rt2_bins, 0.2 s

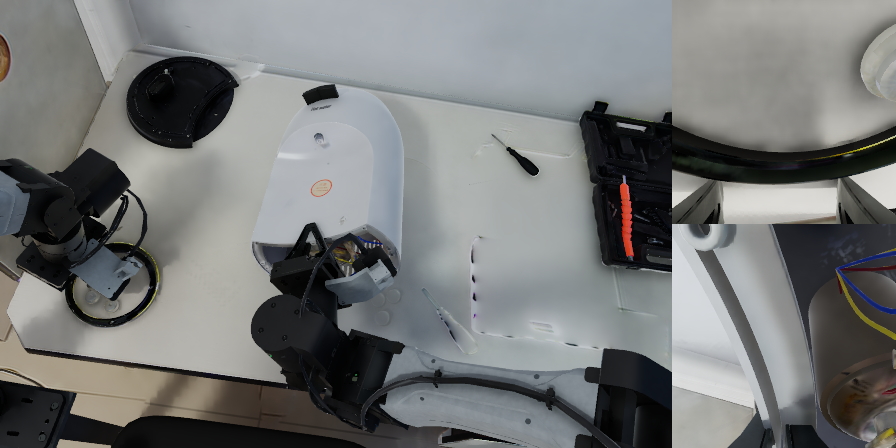R 262 12 168, 97 15 -18, -8 -49 -87, 7. L 224 376 14, 9 32 -94, -96 28 0, 57. Camera -9 2 720, 47 -3 -88, 14 -98 11

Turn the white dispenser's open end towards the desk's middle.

0 133 129 134 128 138 126 255 128 128 128 128 128 128 109
